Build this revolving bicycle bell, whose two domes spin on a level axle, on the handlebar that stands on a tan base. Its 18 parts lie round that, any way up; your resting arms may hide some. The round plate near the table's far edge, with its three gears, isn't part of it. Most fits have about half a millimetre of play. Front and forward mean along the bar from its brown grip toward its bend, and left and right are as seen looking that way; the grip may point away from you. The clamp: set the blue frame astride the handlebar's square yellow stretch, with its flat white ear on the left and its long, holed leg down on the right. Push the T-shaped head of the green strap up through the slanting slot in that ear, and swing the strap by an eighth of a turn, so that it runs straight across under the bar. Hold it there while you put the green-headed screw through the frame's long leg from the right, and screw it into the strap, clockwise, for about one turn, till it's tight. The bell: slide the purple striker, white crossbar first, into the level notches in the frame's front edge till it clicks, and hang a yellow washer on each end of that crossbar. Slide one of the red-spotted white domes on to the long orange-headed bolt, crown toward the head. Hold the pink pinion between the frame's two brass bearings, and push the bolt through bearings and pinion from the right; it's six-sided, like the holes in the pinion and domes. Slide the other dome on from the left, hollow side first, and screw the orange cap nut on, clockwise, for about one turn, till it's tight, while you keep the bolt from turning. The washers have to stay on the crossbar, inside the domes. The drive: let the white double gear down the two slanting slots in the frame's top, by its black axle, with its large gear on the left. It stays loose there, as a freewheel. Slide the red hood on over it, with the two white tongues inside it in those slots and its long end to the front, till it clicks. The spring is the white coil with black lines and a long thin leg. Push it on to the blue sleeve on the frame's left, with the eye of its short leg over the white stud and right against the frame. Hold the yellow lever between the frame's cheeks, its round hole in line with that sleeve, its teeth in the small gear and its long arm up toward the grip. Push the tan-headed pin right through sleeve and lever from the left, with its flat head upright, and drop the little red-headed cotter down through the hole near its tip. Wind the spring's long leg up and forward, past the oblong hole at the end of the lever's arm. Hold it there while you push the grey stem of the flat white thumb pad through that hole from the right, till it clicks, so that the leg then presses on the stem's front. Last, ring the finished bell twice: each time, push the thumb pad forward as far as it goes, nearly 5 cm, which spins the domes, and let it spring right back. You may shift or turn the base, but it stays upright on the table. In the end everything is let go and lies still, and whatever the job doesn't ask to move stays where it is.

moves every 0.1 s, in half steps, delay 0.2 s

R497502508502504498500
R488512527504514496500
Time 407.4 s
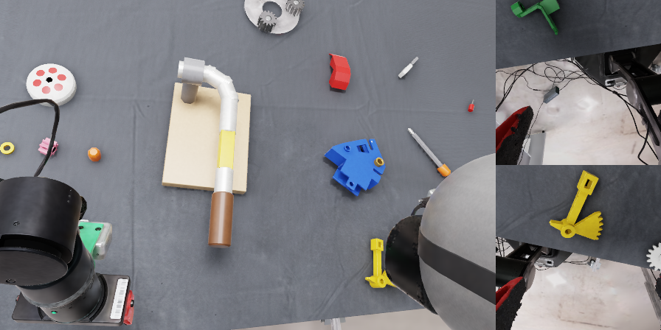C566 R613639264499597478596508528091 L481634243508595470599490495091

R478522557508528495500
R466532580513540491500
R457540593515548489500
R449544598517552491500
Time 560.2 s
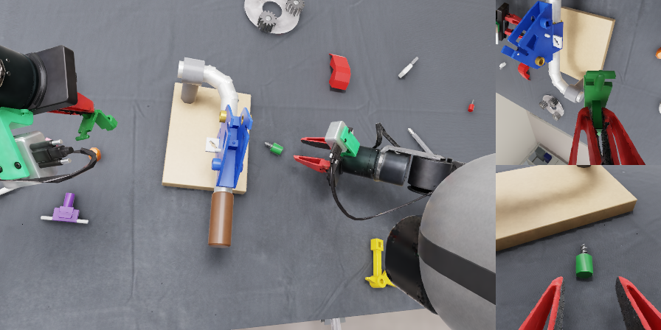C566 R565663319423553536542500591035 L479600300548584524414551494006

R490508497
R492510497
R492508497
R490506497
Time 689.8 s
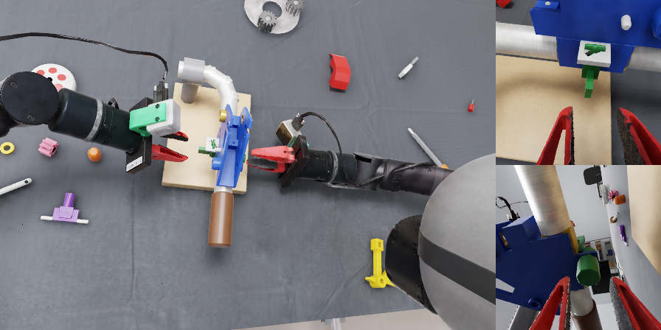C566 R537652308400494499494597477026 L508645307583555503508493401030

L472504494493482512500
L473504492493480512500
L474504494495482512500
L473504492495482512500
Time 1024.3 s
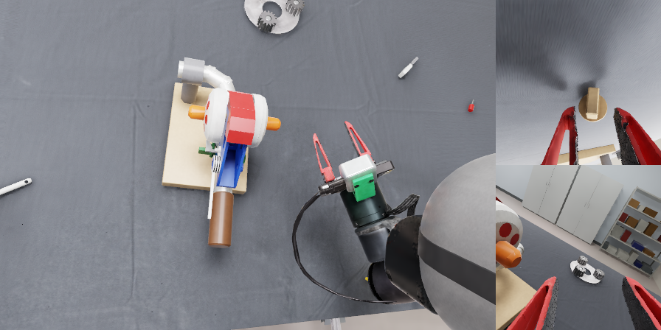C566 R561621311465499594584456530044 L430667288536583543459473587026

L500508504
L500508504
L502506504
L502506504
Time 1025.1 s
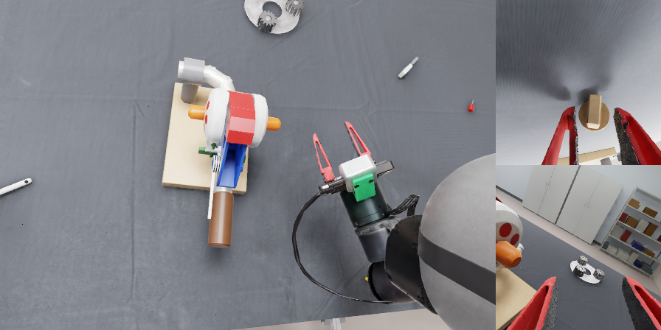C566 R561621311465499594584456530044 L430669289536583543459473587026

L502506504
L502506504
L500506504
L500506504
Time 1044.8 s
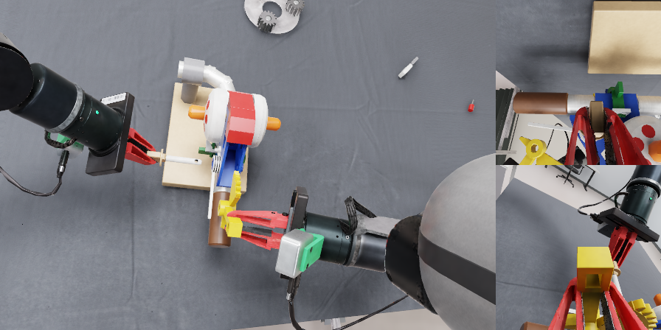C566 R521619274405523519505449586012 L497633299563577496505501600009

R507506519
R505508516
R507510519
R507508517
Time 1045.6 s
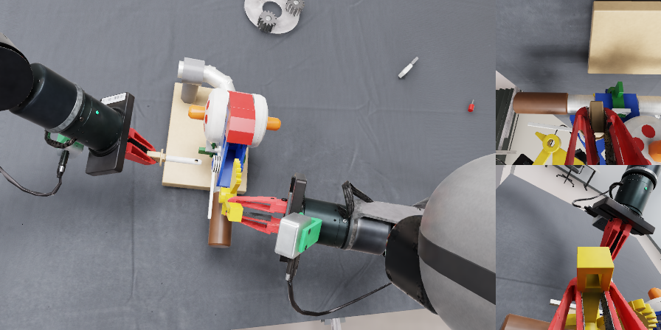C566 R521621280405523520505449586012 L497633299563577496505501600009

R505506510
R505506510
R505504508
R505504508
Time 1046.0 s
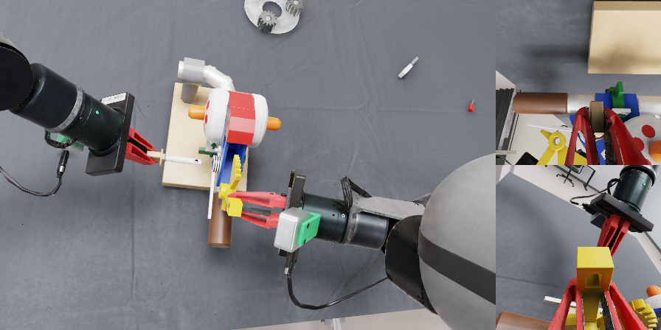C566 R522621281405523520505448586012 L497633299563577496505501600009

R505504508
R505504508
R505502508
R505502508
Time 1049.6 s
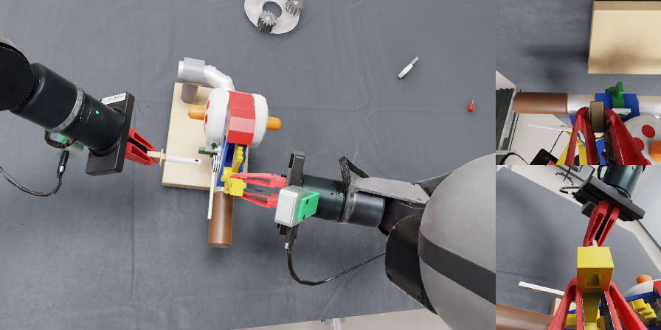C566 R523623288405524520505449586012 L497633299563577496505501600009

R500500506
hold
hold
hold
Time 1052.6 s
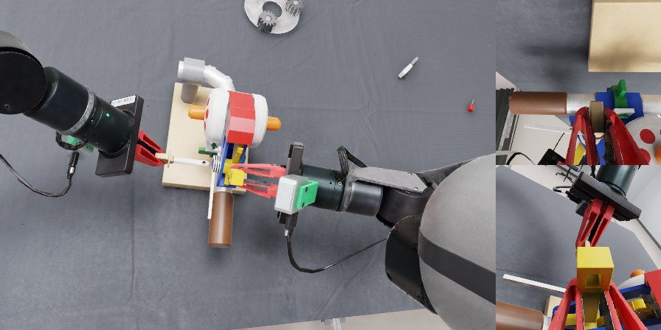C566 R523624292405524519505449586012 L500634299563577496506500600009

hold
hold
hold
hold
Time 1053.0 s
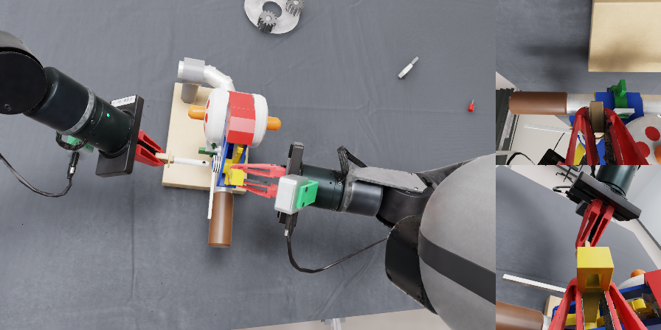C566 R523624292405524519505449586012 L500634299563577496506500600009

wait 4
L504496502
L510494503502502500492
L510494503
L508496503
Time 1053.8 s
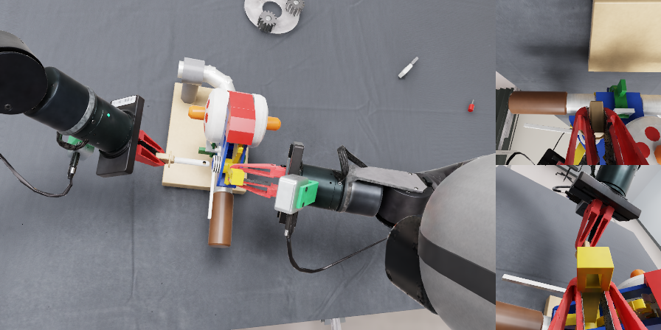C566 R523624292405524519505449586012 L501634299563577496506500600009

L506496502
L506496502
L506496500
L506496500
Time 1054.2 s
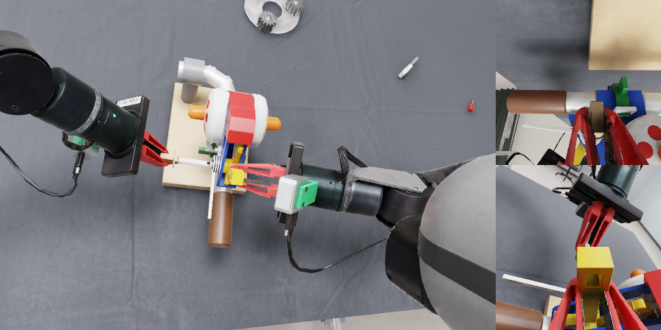C566 R523624292405524519505449586012 L502634299563577496506500600009

L506496500
L506496500
L506496500
L506498500
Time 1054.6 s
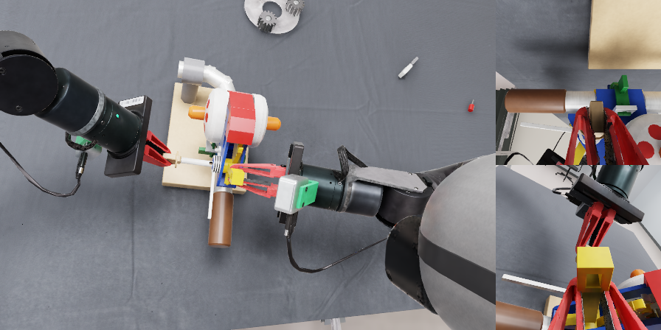C566 R523624292405524519505449586012 L503634299563577496506500600009

L506498500
L508498501
L508498501
L506500498
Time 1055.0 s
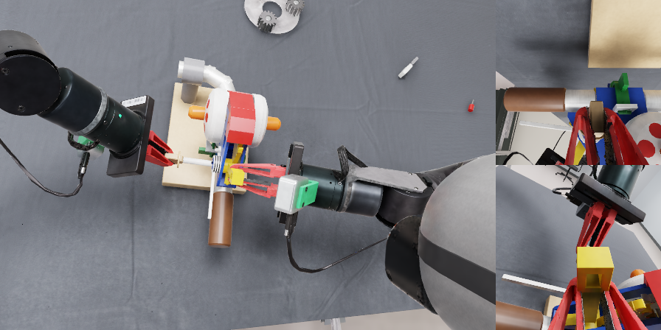C566 R523624292405524519505449586012 L504634299563577496506500600009

hold
hold
hold
hold
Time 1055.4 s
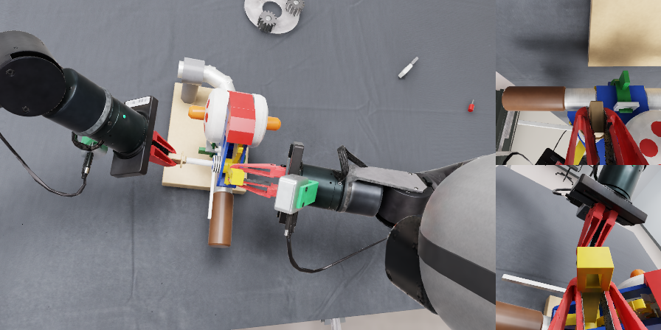C566 R523624292405524519505449586012 L505634299563577496507499600009

L504500500
L506500500
L508500499
L508500499
L506500498
L506500498
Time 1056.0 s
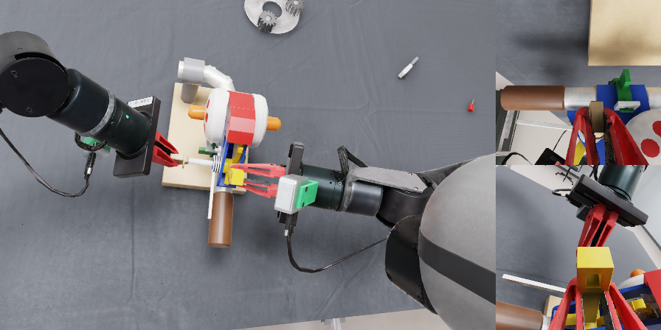C566 R523624292405524519505449586012 L506634299563577496507499600009

L506500498
L506500498
L508500499
L510500499
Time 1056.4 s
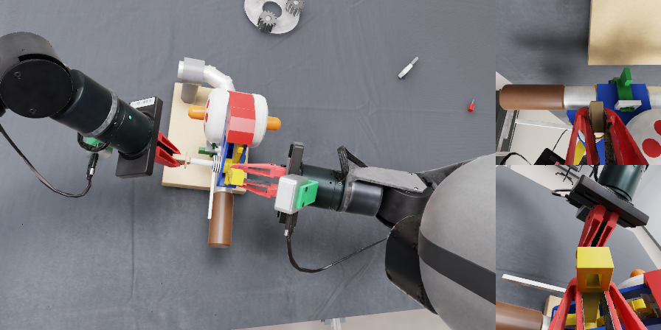C566 R523624292405524519505449586012 L507634299563577496506500600009

L510500499
L512500499
L512500499
L512500499
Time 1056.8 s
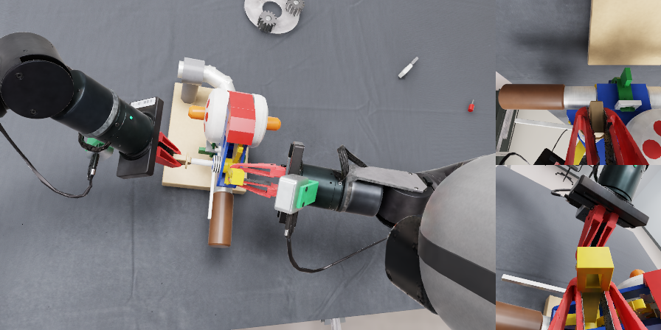C566 R523624292405524519505449586012 L507634299563577497506500600009

L508500499
L508500499
L506500498
L504500498
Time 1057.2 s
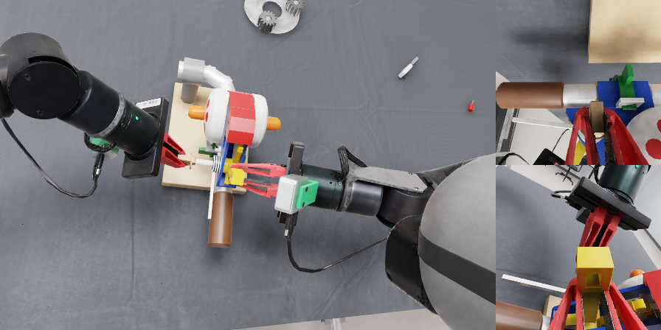C566 R523624292405524519505449586012 L509634299563577496506499600009

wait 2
L508500499
L514500499
L512500499
L510500499
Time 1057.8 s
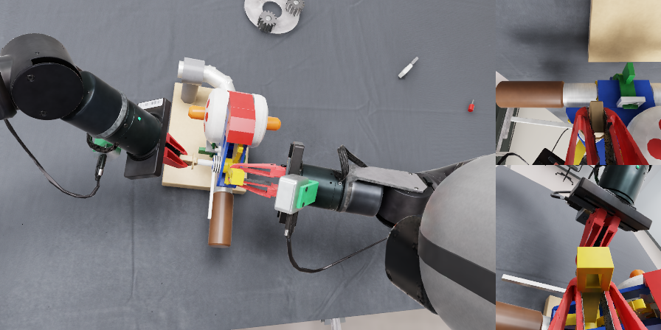C566 R523624292405524519505449586012 L510634298563577496506499600009

L510500499
L512500499
L512500499
L510500499
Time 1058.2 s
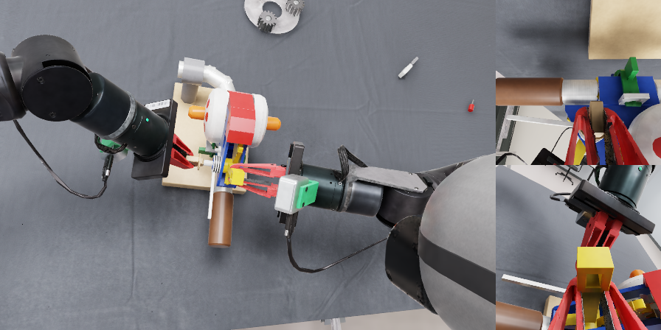C566 R523624292405524519505449586012 L512634298563577496506499600009

L510500499
L508502499
L508502499
L508500499
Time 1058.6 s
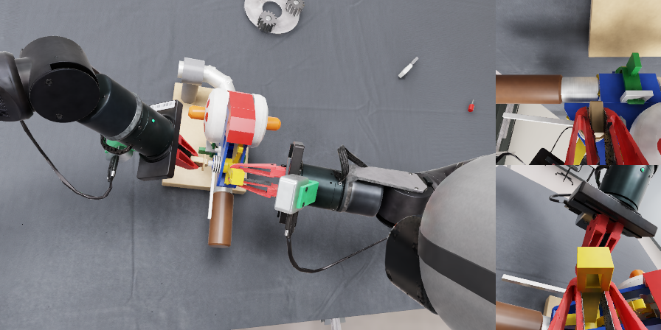C566 R523624292405524519505449586012 L513634298563577496506499600009

L508500499
L508500499
L508502499
L508500499
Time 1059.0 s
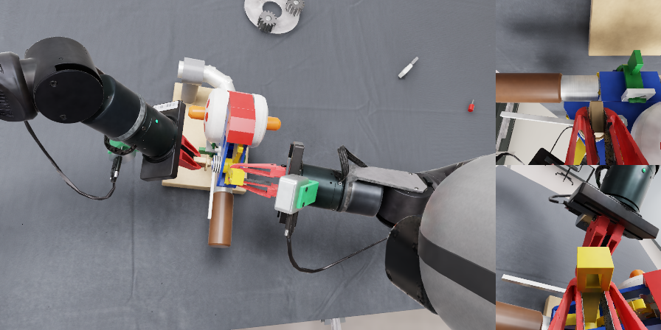C566 R523624292405524519505449586012 L514634298563577496506500600009

L508500499
L508502499
L508500501
L508500501
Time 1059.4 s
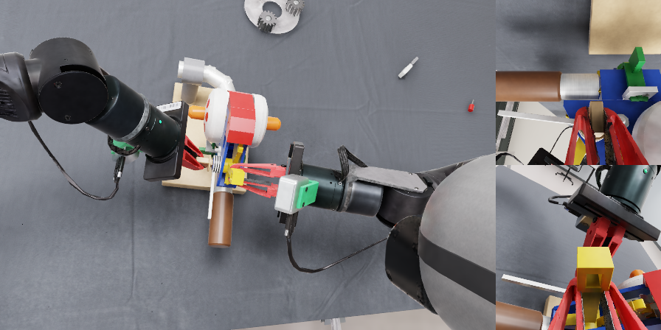C566 R523624292405524519505449586012 L515634298563577496506500600009

L508502499
L508502499
L508500501
L506500500
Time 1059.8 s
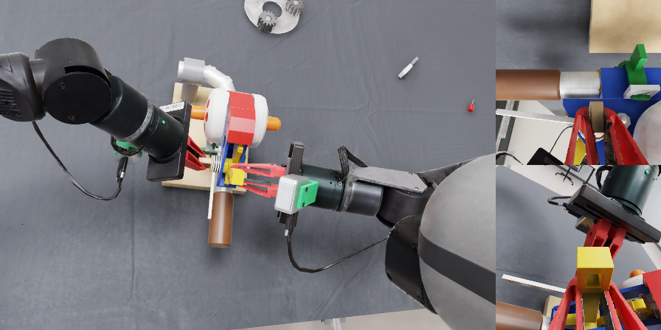C566 R523624292405524519505449586012 L516634298563577496506500600009

L506502500
L508502501
L508500499
L506500500
L506502500
L506500500
L506500500
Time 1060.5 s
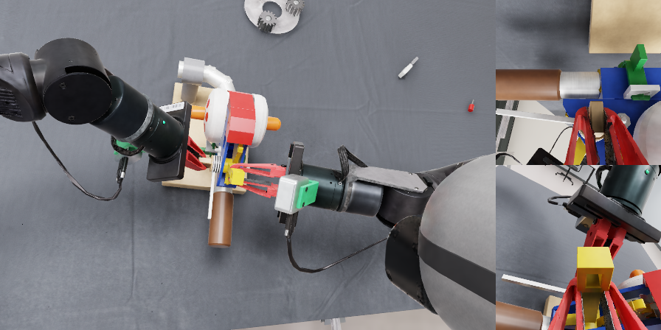C566 R523624292405524519505449586012 L516634298563578496506500600009

L506502500
L506500500
L506500500
L506502500
L506502500
R500500500500500500514 L506500500
R500500498500500500512 L506500500
R500500498500500500509 L508500501
L506500500
R504498496 L506502500
R508496495 L506500498
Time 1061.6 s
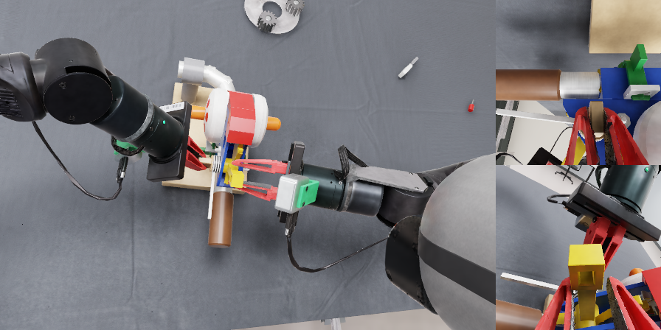C566 R523624292405524520505449586022 L516634298563578496506500600009

R512494495 L506500500
R512496497 L506502500
R512496497 L506502500
R510496497 L506500500
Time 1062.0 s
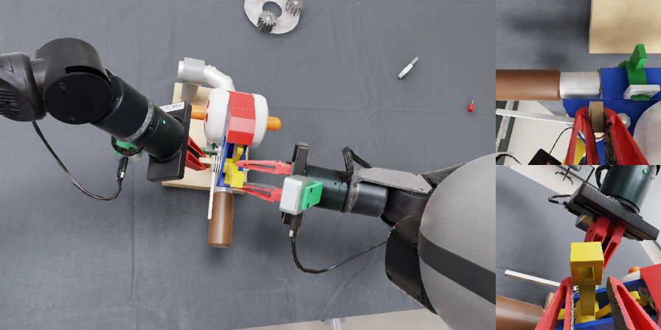C566 R525624292405524520505449586022 L516634298563578496506500600009

R508496497 L506500500
R508498497 L506500500
R506496494 L506502500
R506496494 L506500500
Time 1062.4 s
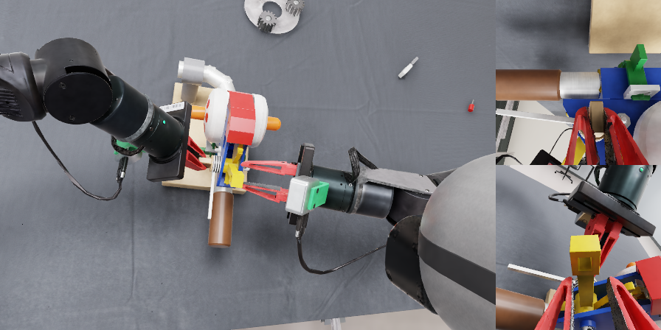C566 R527623292405524520505449586022 L516634298563578496506500600009

R504496496 L506500500
R504496496 L506502500
R504496496 L506500500
R504496496 L506500500
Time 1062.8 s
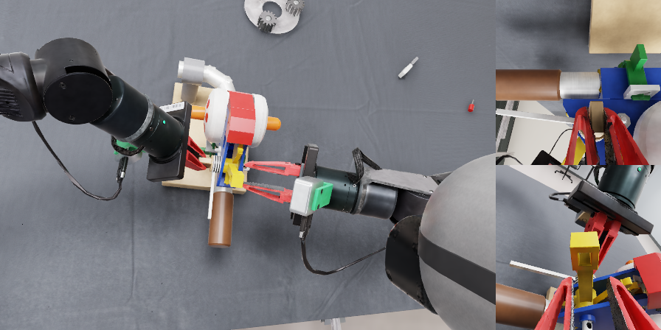C566 R528623292405524520505449586022 L516634298563578496506500600009

R506496496 L506502500
R504496494 L506500500
R504496496 L506500500
R504496496 L506502498
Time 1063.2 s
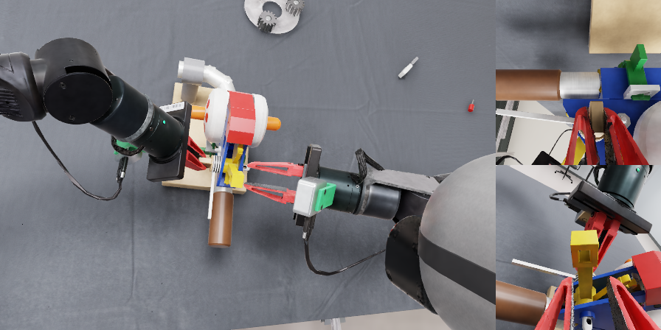C566 R529623291405524520505449586022 L516634298563578496506500600009

R504496496 L506502500
R504494496 L506502500
R504496496 L506500500
R502496496 L506500498
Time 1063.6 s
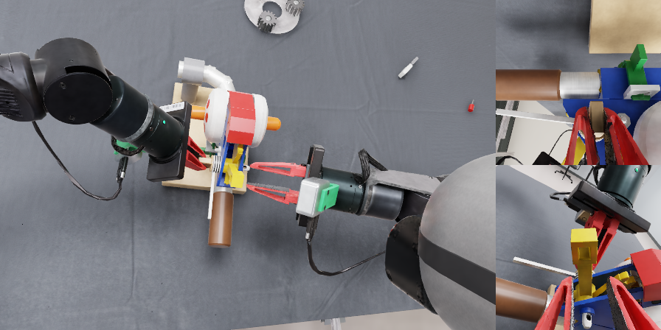C566 R530623291405524520505449586022 L516634298563578496506500600009

R500496496 L506502498
R500496496 L506502500
R500498496 L506500500
L506500500
R498498498 L506502500
L506500500
L506500500
L506502500
L506500500
L506500500
L506500500
L506502500
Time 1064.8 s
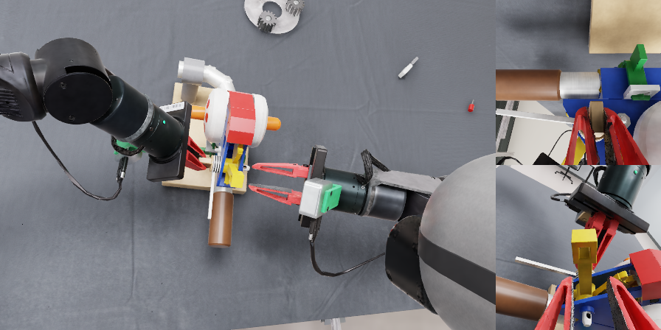C566 R530622291405524520505449586022 L516634298563578496506500600009

R500488500 L506500500
R500476500 L506500500
R502468500 L506502500
R502468502 L506500500
R500468504 L506500498
R500474504 L506500500
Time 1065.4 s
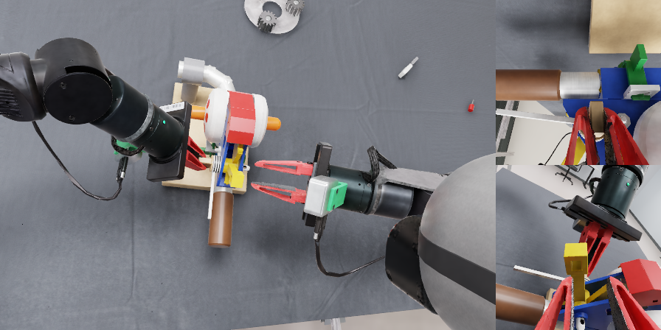C566 R530617290405524520505449586022 L516634298563578496506500600009

R500474502 L506502500
R500472500 L506500500
R500468500 L506500500
R498468500 L506500500
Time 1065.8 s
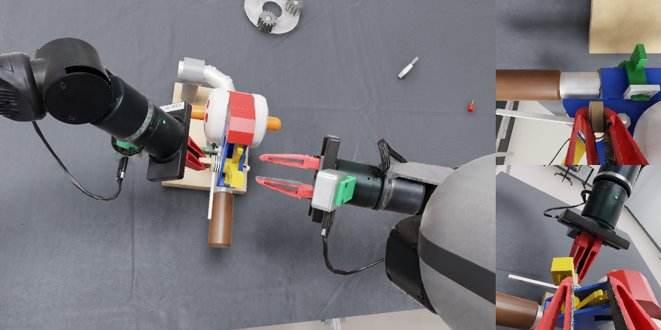C566 R530612291405524520505449586022 L516634298563578496506500600009

R498468500 L506502500
R496466498 L506500500
R496470498 L506500500
R496470498 L506500500
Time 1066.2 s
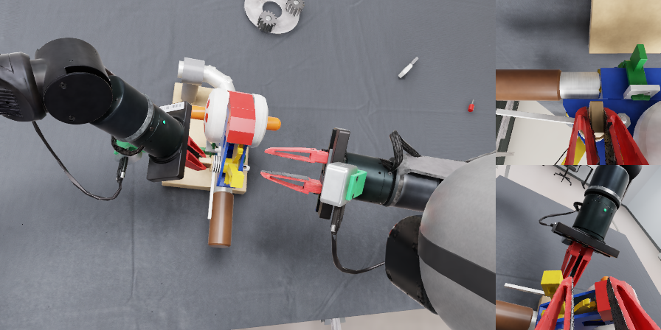C566 R531606291405524520506449586022 L516634298563578496506500600009

R498470500 L506502500
R498468500 L506500500
R498468500 L506500500
R498474498 L506500500
